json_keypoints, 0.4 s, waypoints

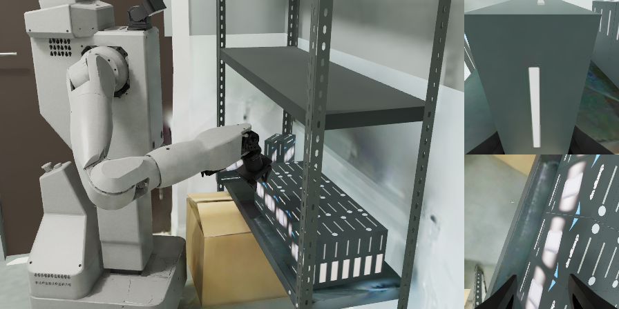R 514 -165 231, 17 44 -88, 68 60 43, 43. L 331 291 113, 93 34 -14, 32 -93 -17, 37. Camera 599 -1686 889, -11 93 -34, 99 11 0
{"right": {"points": [492.9, -217.3, 336.8, 492.1, -184.0, 217.2, 535.3, -146.2, 244.3]}, "left": {"points": [219.9, 249.8, 129.8, 340.3, 264.5, 107.8, 322.3, 317.3, 117.6]}}

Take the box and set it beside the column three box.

{"right": {"points": [525.2, -282.0, 320.4, 538.6, -251.8, 200.7, 585.7, -221.1, 230.6]}, "left": {"points": [315.5, 322.4, 130.5, 410.4, 395.7, 108.7, 379.4, 424.4, 111.4]}}
